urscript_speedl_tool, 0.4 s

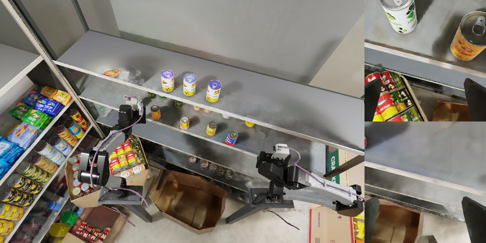R 435 952 389, 10 43 90, 99 0 -11, 87. L -265 952 663, 9 43 90, 99 1 -10, 86. Camera 1100, 0 84 54, 100 0 0

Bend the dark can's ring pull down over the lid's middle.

speedl(in_tool([0.000, 0.000, 0.000, 0.00, 0.00, 0.00]), a=5) # right
rq_move(0) # right
speedl(in_tool([-0.001, -0.001, 0.000, 0.00, 0.00, 0.00]), a=5) # left
rq_move(0) # left
